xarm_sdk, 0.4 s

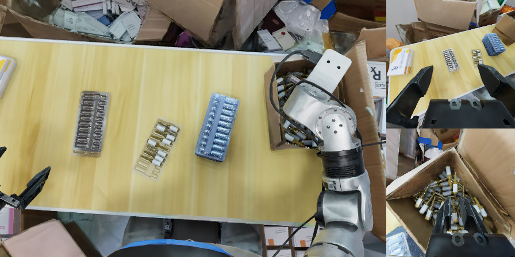R 340 -240 109, 42 -38 -83, -54 -83 11, 14. L 166 281 207, 75 -32 -58, -37 -93 4, 82. Camera 113 -3 753, 22 1 -98, 4 -100 0
right.set_servo_cartesian([339.8, -239.9, 109.1, 172.5, -33.6, -29.0])
right.set_gripper_position(146)
left.set_servo_cartesian([166.3, 280.8, 207.3, 176.1, -54.2, -18.5])
left.set_gripper_position(843)

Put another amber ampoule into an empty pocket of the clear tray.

right.set_servo_cartesian([343.7, -244.1, 102.8, 172.4, -33.7, -29.8])
left.set_servo_cartesian([166.1, 280.7, 207.1, 176.1, -54.3, -18.5])
left.set_gripper_position(848)
